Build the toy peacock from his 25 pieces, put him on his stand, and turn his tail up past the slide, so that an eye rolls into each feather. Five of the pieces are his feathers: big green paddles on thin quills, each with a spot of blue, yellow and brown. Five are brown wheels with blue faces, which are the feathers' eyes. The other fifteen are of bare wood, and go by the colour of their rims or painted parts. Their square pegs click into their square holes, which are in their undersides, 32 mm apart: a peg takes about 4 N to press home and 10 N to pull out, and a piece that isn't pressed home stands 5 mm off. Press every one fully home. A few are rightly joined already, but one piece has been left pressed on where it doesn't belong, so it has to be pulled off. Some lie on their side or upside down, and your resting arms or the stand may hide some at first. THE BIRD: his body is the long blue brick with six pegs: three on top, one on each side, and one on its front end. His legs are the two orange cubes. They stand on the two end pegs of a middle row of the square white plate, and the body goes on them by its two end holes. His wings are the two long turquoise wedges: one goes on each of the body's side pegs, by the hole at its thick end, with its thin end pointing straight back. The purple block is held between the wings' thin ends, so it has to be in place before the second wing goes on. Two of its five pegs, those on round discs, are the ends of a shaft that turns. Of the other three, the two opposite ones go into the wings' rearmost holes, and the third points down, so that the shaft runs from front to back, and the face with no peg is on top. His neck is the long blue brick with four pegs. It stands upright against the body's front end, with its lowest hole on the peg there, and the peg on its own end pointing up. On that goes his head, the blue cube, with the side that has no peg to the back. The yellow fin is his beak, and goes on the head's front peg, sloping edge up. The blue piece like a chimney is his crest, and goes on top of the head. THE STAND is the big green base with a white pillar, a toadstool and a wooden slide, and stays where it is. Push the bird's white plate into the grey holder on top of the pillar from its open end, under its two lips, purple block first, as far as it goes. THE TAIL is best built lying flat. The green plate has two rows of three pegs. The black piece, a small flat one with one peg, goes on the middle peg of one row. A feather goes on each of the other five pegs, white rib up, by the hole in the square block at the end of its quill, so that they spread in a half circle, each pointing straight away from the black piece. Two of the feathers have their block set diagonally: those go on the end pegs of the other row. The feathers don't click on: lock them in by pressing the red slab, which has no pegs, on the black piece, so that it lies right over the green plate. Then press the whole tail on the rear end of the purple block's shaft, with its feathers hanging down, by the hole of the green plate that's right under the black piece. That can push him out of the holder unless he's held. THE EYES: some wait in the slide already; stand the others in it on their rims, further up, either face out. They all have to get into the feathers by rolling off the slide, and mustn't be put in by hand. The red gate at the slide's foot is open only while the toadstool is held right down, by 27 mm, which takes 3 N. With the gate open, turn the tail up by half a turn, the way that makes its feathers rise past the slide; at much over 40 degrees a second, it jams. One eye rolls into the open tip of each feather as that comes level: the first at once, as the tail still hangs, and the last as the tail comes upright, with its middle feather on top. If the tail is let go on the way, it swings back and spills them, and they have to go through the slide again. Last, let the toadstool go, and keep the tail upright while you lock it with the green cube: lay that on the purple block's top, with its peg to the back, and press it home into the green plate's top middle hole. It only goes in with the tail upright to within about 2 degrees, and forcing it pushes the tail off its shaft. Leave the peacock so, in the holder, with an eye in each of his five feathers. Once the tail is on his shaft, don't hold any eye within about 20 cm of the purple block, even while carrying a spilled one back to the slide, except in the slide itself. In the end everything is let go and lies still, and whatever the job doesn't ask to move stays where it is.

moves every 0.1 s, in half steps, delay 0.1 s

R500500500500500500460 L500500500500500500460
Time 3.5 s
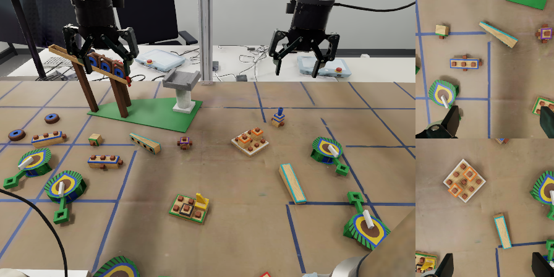C542 R553572386496599489599503488087 L439566380494600497600506498088

R500500500500500500460 L500500500500500500460
R500500500500500500460 L500500500500500500460
hold
R500500500500500500460 L500500500500500500460
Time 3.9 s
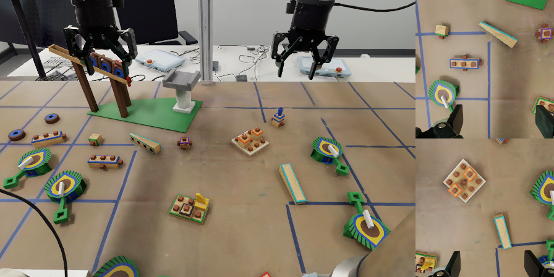C542 R553572386496599489599503488059 L439566380494600497600506498064

R500500500500500500460 L500500500500500500463
R500500500500500500460 L500500500500500500478
R500500500500500500460 L500500500500500500480
R500500500500500500464 L500500500500500500483
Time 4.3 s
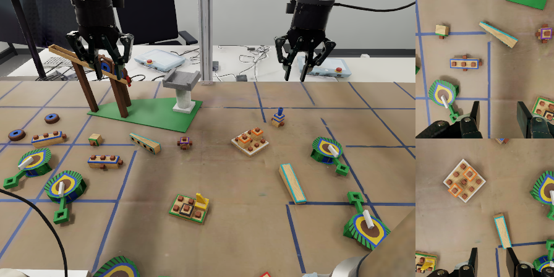C542 R553572386496599489599503488022 L439566380494600497600506498034

R500500500500500500478 L500500500500500500493
R500500500500500500491
R500500500500500500493
hold
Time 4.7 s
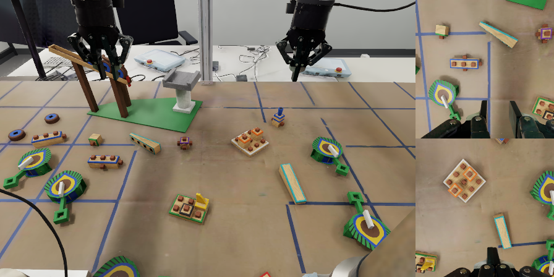C542 R553572386496599489599503488000 L439566380494600497600506498027

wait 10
L504504500500502500500
L512512500500510498500
L526526498500522496500
L542544496500536494500
L560564493500550492500
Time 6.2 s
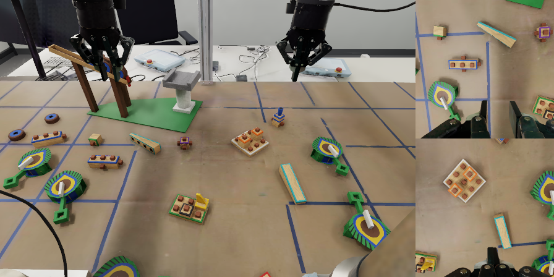C542 R553572386496599489599503488000 L441568380495600497600505493027

L578582487500564490500
L594598479500578490500
L606610471500590488500
L616620459502600486500
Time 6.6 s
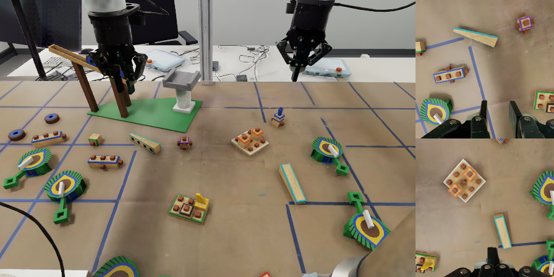C542 R553572386496599489599503488000 L450578378498600498594501465027

L621628447502606486500
L623634435504612484500
L623636423504616484500
L621636411506618484500
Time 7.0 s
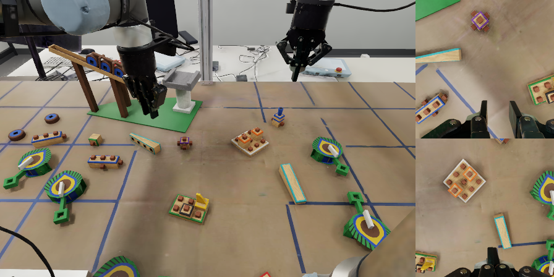C542 R553572386496599489599503488000 L467596371504600498565496424027

L617632401506618484500
L609626395508614484500
L599618391508610484500
L587610389508604484500
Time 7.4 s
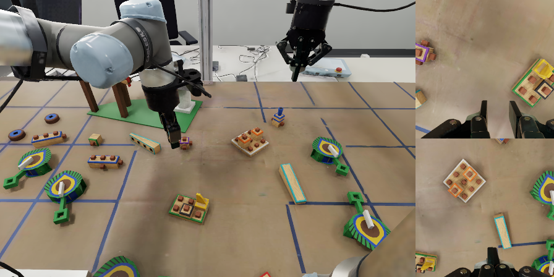C542 R553572386496599489599503488000 L479609360509600498527495404027

L575598393508596484500
L563586399506586486500
L551572411506574488500
L539556426506560490500
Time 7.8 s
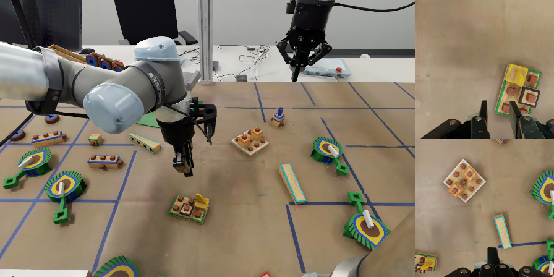C542 R553572386496599489599503488000 L487621348514599496488497401027

L527540446504542494500
L518526464502528496500
L512514480502516498500
L506508490500508498500
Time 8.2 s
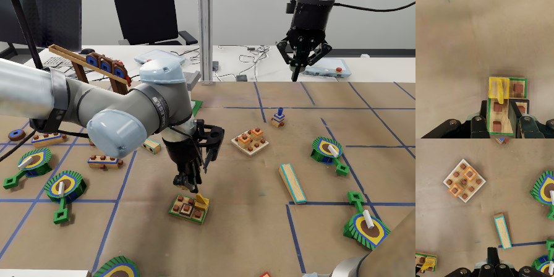C542 R553572386496599489599503488000 L490625342516599495471499404027

L504504494
hold
hold
hold
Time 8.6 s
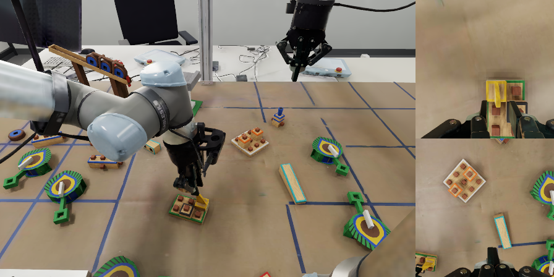C542 R552572386496599489599503488000 L491626341517598494470500405027

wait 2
R480516502494496500500
R428556505480484500500
R356614500460470498500
R286672482440454497500
R312650480448460497500
R285676454442454491500
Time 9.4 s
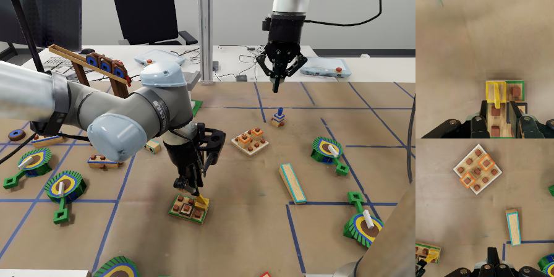C542 R535586386499596472600502501000 L491626341517598494470500405027

R344630458458468492500
R337640442456466488500
R363620444462470490500
R399590455472478492500
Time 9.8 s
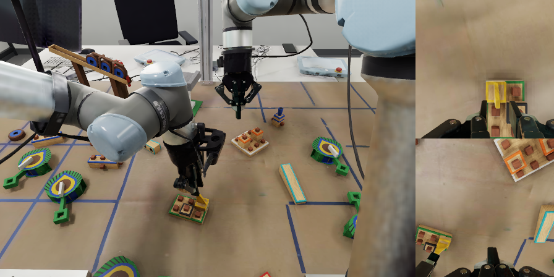C542 R515603381507589454599500516000 L491626341517598494470500405027

R434558469482486494500
R464532482490492496500
R482516490496496498500
R492508496
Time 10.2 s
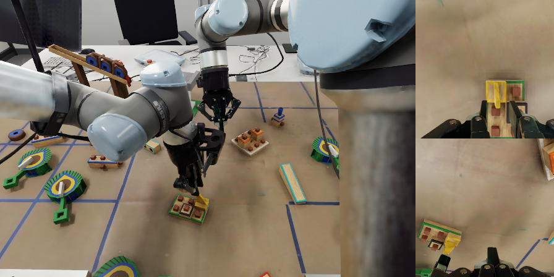C542 R507610377512585448598499522000 L491626341516598494470500405027

R496504498
hold
hold
hold
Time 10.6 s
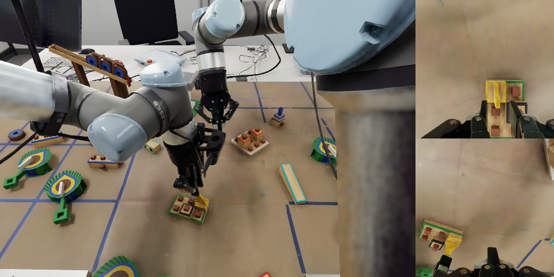C542 R506611376513585448597499522000 L491626341516598494470499405027

R468528466486492496500
R401590383454472489500
R348644292422454477500
R364630308428458479500
R400598349446468483500
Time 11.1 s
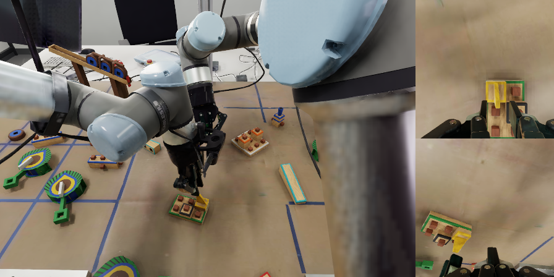C542 R494622362524572435594499534000 L491626341516598494470499405027

R422580365454472485500
R451552409470482488500
R467534436480488492500
R482520462488494496500
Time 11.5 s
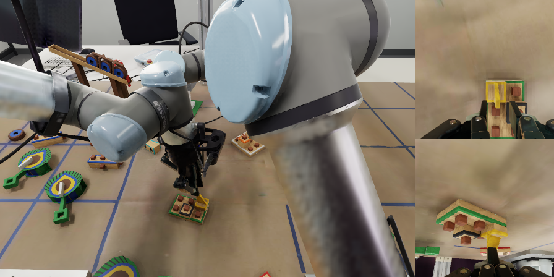C542 R486631347536558427590500544000 L491626341516598494470499405027

R492508482494496498500
R496504492
R498502496
hold
